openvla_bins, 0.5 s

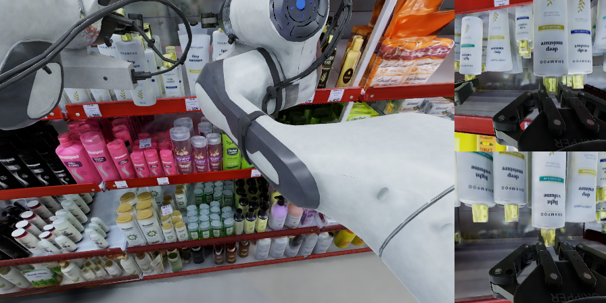R -7 -303 539, -23 -44 87, -97 16 -18, 21. L -206 -253 474, 6 -38 92, -100 -5 5, 21. Camera 982, 0 -74 -67

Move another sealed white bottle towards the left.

128 139 138 128 128 128 0 128 128 128 128 128 128 1
